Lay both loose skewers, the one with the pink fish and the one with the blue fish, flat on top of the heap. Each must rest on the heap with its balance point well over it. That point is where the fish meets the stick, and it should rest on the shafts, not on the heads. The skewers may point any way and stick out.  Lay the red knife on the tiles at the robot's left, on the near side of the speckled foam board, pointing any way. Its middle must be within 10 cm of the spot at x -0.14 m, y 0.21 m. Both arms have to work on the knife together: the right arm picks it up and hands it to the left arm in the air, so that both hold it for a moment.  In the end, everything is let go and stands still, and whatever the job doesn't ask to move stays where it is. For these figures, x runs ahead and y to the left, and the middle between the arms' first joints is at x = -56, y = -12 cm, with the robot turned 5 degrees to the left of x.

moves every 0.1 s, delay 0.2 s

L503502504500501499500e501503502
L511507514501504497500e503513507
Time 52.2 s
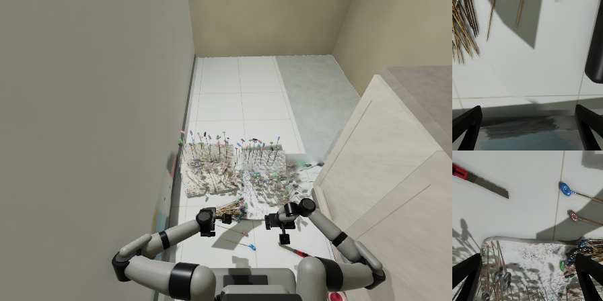C551 R563772340499600499400499498089e620713280 L479770341499600499500499400089e424691284

L521515526503507495500e508526513
L531524536504510492500e513540517
L539533537503512490500e518551518
L542539538503512490500e524560516
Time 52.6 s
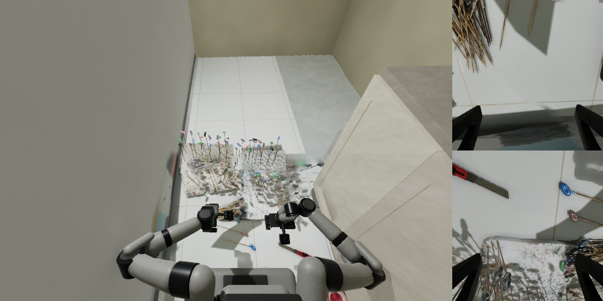C551 R563772340499600499400499498089e620713280 L484773350503600504493504400090e426697287

L543545533501511489500e531565511
L542551524499510488500e536567505
L538557513496508489500e540564498
L534561501494506490500e543560493
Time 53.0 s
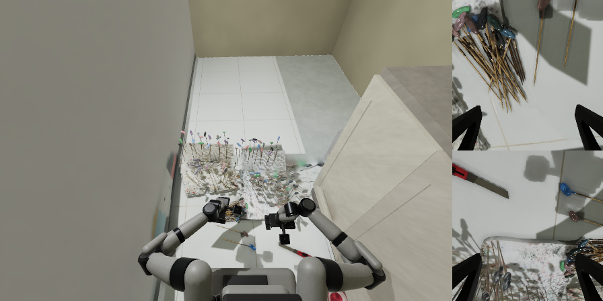C551 R563772340499600499400499498089e620713280 L498788366517598507478511403090e436719292

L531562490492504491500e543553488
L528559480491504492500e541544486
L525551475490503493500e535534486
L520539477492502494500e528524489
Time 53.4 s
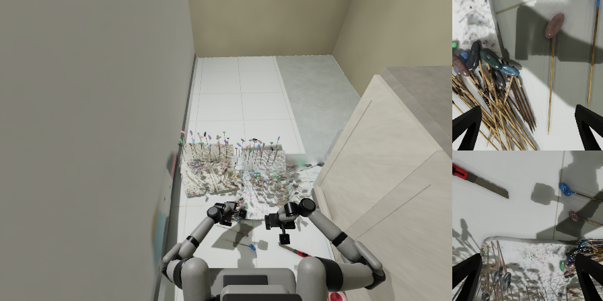C551 R563772340499600499400499498089e620713280 L509811368529596499471508405090e451741290

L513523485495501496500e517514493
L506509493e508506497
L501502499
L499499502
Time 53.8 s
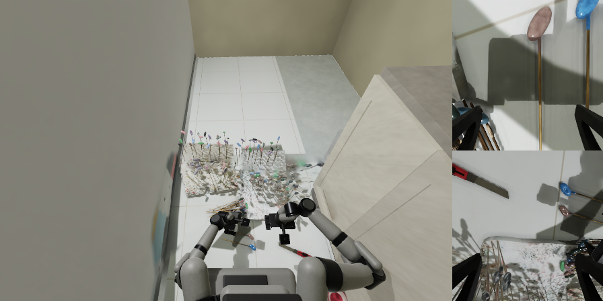C551 R563772340499600499400499498089e620713280 L516825359535593489469501405090e460750286

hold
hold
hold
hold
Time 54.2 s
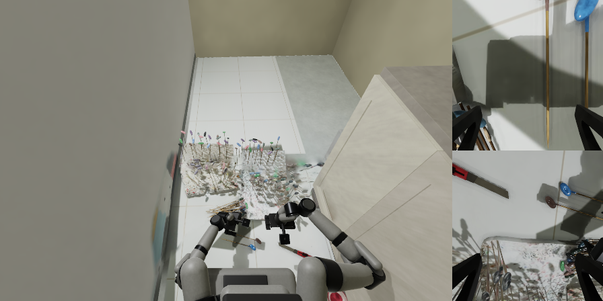C551 R563772340499600499400499498089e620713280 L516826359536593489469501405090e461750285

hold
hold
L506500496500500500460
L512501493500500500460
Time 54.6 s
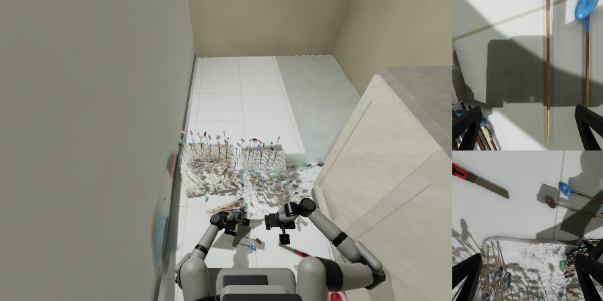C551 R563772340499600499400499498089e620713280 L516825359535593489469501405090e461751285

L523500488500499500460
L532500483500500500469
L531500483500500499485
L517499491
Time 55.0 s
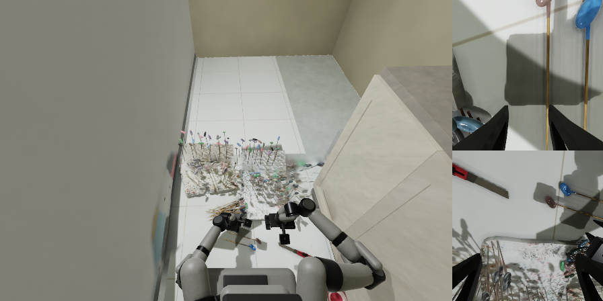C551 R563772340499600499400499498089e620713280 L520826357534593489470500405032e462751285

L512499495
L513499494
L517498492
L515499493
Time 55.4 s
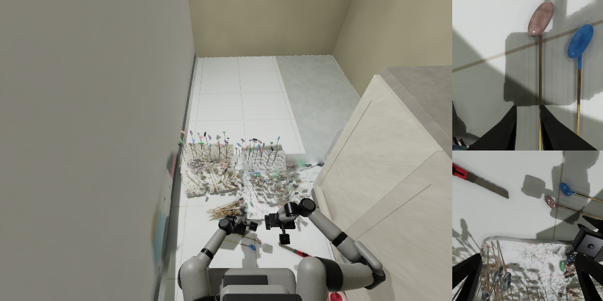C551 R563772340499600499400499498089e620713280 L526826354534593489470499405022e464753283

L511499495
L510499496501499499500
L511498496
L511498496
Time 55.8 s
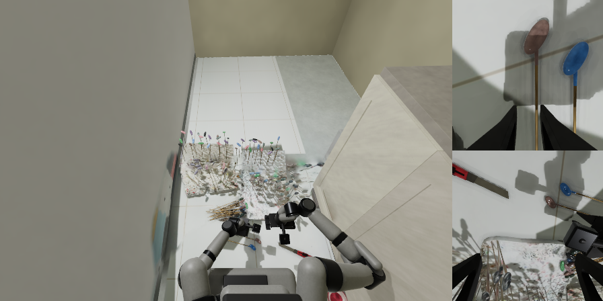C551 R563772340499600499400499498089e620713280 L530826351534593489470499405022e466754282

L511498495
L508498497
L506499498
L504499499
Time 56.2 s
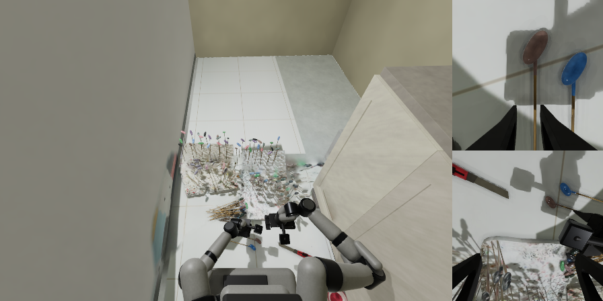C551 R563772340499600499400499498089e620713280 L532826350534593489471500404022e467754282

L504499499
L504499499
L504499499
L503499499
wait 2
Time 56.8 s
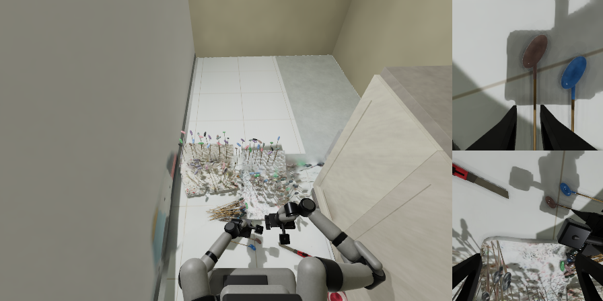C551 R563772340499600499400499498089e620713280 L533826350535593489471500404022e467755281

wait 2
L501502499
L502505498
L502506497
L502506496
